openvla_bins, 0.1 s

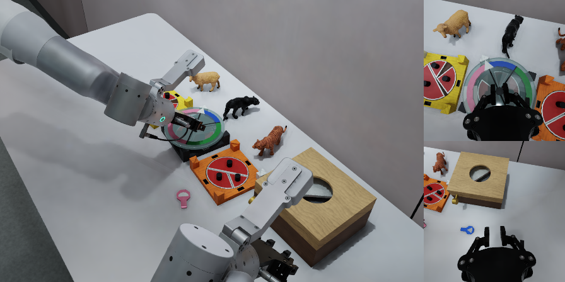R 94 163 639, 46 13 88, 76 45 -46, 21. L -41 -43 992, 42 10 90, 81 42 -42, 14. Camera 717, 0 -71 -70

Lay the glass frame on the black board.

128 128 128 128 128 128 80 128 128 128 128 128 128 0
